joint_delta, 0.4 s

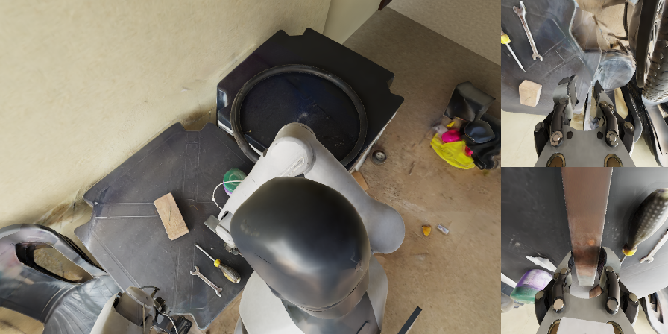R joints -142 96 129 -109 -76 -35 -4, 278 -16 48, 0 0 -100, -12 99 0, 46. L joints -81 -48 94 -132 110 -31 29, 264 320 161, 0 0 -100, -27 96 0, 27. Camera 59 127 1198, 32 -31 -90, -69 -72 0

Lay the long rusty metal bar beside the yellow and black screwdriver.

R467528496549491499489455 L500500500500500500500501
